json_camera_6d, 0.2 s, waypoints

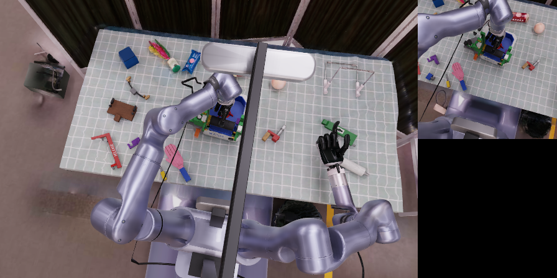R 458 -29 1002, 41 -72 -56, -6 -63 77, 68, tips -34 84 126, -48 138 140, -41 79 80, -55 82 68, -71 77 58. L 50 -60 1101, 4 89 45, 20 -45 87, 35, tips 10 99 124, 30 124 149, 33 77 94, 46 80 80, 63 78 73. Camera 1177, 0 -28 -96
{"right": {"position": [0.458, -0.029, 1.002], "rotation": [0.908, 0.289, 0.303, -0.056, -0.634, 0.772], "gripper": 0.068, "thumb": [-0.034, 0.084, 0.126], "index": [-0.048, 0.138, 0.140], "middle": [-0.041, 0.079, 0.080], "ring": [-0.055, 0.082, 0.068], "little": [-0.071, 0.077, 0.058]}, "left": {"position": [0.050, -0.060, 1.101], "rotation": [-0.979, -0.058, 0.196, 0.201, -0.447, 0.872], "gripper": 0.035, "thumb": [0.010, 0.099, 0.124], "index": [0.030, 0.124, 0.149], "middle": [0.033, 0.077, 0.094], "ring": [0.046, 0.080, 0.080], "little": [0.063, 0.078, 0.073]}}

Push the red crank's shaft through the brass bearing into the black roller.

{"right": {"position": [0.449, -0.030, 1.016], "rotation": [0.839, 0.336, 0.427, -0.146, -0.618, 0.772], "gripper": 0.076, "thumb": [-0.034, 0.084, 0.126], "index": [-0.048, 0.138, 0.140], "middle": [-0.041, 0.079, 0.080], "ring": [-0.055, 0.082, 0.068], "little": [-0.071, 0.077, 0.058]}, "left": {"position": [0.050, -0.060, 1.101], "rotation": [-0.979, -0.058, 0.198, 0.202, -0.447, 0.871], "gripper": 0.014, "thumb": [0.010, 0.099, 0.125], "index": [0.030, 0.123, 0.149], "middle": [0.033, 0.077, 0.094], "ring": [0.046, 0.080, 0.080], "little": [0.063, 0.078, 0.073]}}
